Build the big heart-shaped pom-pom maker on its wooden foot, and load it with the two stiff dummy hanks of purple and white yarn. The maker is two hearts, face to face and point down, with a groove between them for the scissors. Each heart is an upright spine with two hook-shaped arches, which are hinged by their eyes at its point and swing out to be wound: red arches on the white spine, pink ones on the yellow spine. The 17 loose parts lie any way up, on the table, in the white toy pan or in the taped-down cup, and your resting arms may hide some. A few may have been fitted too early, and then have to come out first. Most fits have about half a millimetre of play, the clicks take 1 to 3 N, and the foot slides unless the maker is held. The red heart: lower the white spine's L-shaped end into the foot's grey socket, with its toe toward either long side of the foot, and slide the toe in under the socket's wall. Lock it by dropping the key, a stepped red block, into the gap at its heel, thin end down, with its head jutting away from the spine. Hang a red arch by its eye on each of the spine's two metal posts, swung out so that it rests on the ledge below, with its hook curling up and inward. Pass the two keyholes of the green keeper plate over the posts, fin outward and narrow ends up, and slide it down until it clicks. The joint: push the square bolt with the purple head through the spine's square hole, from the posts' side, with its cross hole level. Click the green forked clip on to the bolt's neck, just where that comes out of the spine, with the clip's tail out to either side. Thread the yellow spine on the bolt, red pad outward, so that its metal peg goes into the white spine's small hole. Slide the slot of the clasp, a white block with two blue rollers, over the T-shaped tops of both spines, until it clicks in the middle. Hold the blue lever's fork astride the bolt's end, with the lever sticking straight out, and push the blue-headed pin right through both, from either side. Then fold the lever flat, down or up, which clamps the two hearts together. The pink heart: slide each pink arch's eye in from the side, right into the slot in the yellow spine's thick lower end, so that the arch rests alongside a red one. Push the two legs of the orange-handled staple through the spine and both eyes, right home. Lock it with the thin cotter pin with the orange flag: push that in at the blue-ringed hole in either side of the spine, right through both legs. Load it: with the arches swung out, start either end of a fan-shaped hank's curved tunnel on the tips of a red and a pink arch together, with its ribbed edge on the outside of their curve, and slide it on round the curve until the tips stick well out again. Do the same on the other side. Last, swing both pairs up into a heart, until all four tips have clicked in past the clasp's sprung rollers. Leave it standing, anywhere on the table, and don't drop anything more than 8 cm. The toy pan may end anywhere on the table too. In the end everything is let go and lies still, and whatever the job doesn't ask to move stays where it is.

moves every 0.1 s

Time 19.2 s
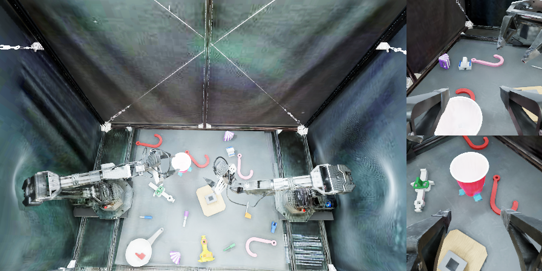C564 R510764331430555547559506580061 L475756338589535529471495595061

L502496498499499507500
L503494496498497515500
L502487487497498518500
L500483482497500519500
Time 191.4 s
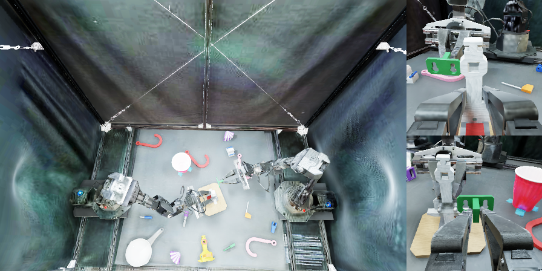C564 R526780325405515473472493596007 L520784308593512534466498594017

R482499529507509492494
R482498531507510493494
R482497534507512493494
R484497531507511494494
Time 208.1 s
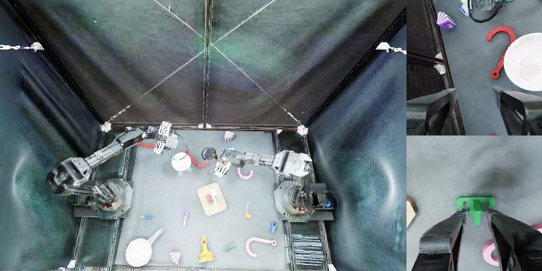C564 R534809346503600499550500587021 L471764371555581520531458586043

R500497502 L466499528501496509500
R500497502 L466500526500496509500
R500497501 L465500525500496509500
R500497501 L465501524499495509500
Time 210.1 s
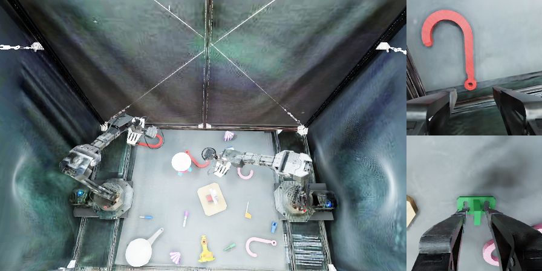C564 R534809346503600499550500587022 L418791383500600497523503597043

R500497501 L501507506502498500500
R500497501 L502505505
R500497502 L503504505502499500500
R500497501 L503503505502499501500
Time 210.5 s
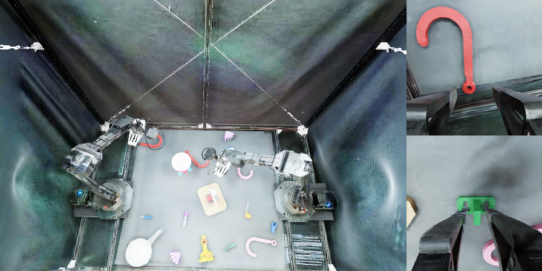C564 R534809346503600499550500587022 L418794383499600496521504598043

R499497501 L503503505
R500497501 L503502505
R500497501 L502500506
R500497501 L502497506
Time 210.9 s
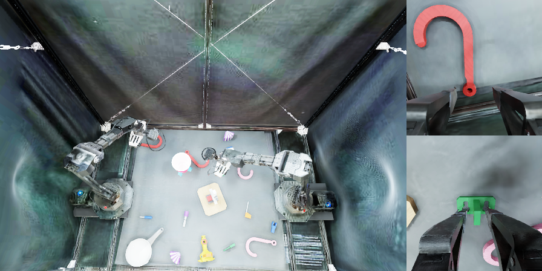C564 R534809346503600499550500587022 L418797382497600496521505598043

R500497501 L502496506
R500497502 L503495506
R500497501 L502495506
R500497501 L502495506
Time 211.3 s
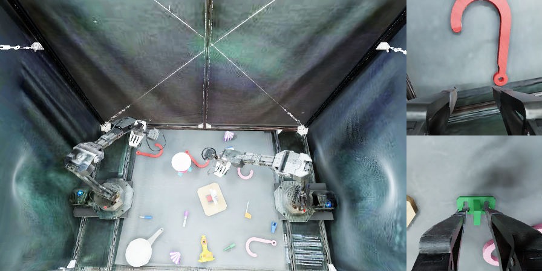C564 R534809346503600499550500587022 L418797382497600496521505598043

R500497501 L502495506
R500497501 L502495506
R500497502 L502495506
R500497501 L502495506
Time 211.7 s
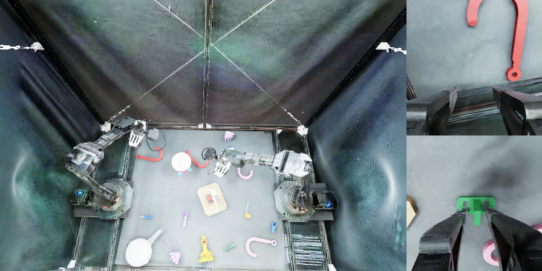C564 R534809346503600499550500587022 L418797383497600496521505598043

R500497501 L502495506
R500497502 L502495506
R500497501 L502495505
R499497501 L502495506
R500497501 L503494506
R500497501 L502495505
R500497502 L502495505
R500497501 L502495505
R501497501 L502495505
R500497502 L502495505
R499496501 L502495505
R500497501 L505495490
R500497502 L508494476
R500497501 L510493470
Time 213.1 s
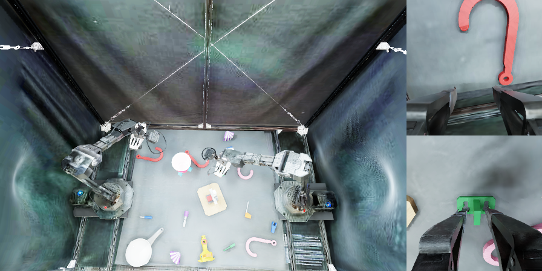C564 R534809346503600499550500587022 L419797377497600496520504598043

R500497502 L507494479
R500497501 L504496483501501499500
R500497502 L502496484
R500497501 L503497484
